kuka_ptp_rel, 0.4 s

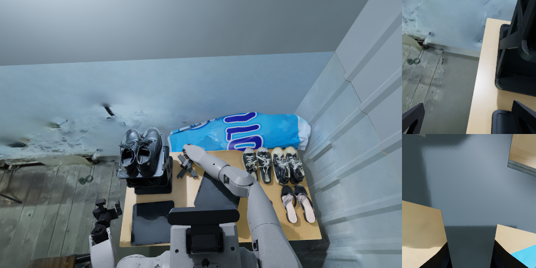R joints -55 -3 90 40 36 4 61, 653 49 22, 12 -9 -99, 61 79 0, 33. L joints -41 12 34 -122 23 38 13, 322 513 214, 77 14 -62, 19 -98 2, 89. Camera 69 4 1436, 48 -1 -87, -4 -100 -1

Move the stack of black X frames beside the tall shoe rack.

R: PTP_REL {A1 0.21, A2 0.52, A3 0.12, A4 -1.18, A5 0.07, A6 0.44, A7 -0.61}
R: GRIP(0.0)
